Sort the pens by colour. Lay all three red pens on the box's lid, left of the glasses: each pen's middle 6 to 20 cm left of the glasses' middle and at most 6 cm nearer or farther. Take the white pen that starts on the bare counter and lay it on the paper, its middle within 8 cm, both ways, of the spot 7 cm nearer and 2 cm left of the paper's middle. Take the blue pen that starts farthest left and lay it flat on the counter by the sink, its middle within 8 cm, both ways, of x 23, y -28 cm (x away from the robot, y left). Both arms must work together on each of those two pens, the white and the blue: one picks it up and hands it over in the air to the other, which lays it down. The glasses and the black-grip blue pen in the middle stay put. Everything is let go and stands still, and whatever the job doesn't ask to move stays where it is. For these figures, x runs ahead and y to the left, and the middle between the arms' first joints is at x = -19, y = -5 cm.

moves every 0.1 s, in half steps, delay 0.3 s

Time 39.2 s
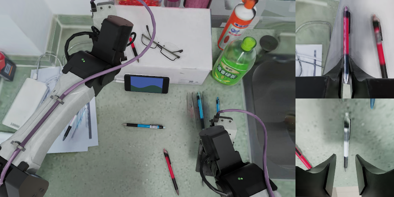C571 R543675262505592538599500487036 L470650344486561578599501516015

R503548504 L501476480
R503544504 L503460461
R504544501 L505440445
R504542499500502498464 L502426425498500498500
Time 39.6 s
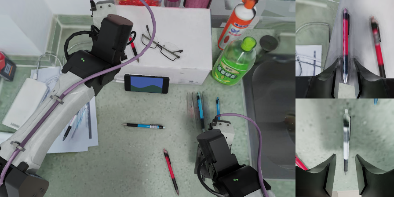C571 R543680261505593538599500486036 L470649344487560579599501516023

R506540497500502498464 L503410405499500494500
R506534497500502498482 L501418415501500492500
R505534495500502498492 L496432412498502484500
R507534495500502498492 L496454408493504479500
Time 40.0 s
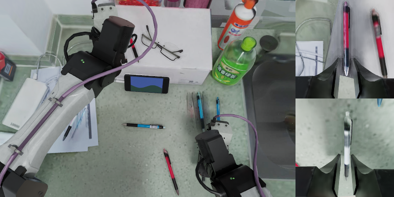C571 R543683261505592538599501486014 L471647339487562577599503515023

R507530493498502498492 L500472395486510474506
R507526493 L510466392485512466506
R507496493 L516464393487514461512
R507466493 L520468392487516461509
